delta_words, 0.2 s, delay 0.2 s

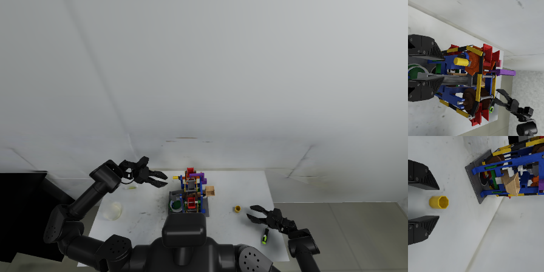R 318 1139 381, -71 51 48, 55 0 83, 49. L -207 929 480, 74 67 9, 15 -2 -99, 32. Camera 1232, 2 74 67, 100 -2 0

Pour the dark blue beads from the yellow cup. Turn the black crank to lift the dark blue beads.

R left 1 near 1 tipaway 0 open 1 L left 16 down 31 near 27 tipnear 3 ccw 5 tipleft 16 open 1
